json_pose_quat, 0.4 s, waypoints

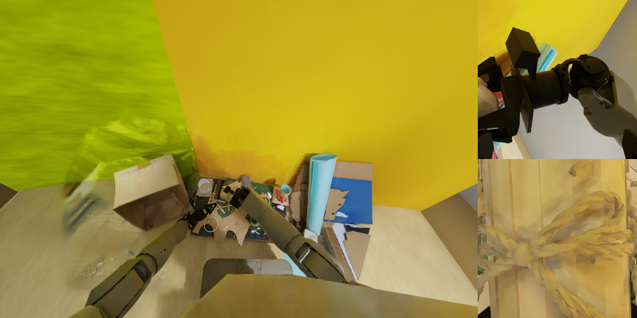R 515 79 99, 23 27 -93, 88 -48 8, 67. L 435 208 196, 45 -83 33, -47 9 88, 89. Base. Camera 157 61 1033, 60 0 -80, 1 -100 1
{"right": {"position": [0.515, 0.079, 0.099], "rotation": [0.059, -0.842, -0.509, -0.172], "gripper": 0.067}, "left": {"position": [0.435, 0.208, 0.196], "rotation": [0.738, 0.579, 0.032, 0.345], "gripper": 0.089}, "base": [0.000, 0.000, 0.000]}

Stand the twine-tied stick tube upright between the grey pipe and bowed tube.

{"right": {"position": [0.527, 0.021, 0.206], "rotation": [0.062, -0.817, -0.549, -0.164], "gripper": 0.060}, "left": {"position": [0.525, 0.158, 0.196], "rotation": [0.741, 0.633, 0.094, 0.204]}}
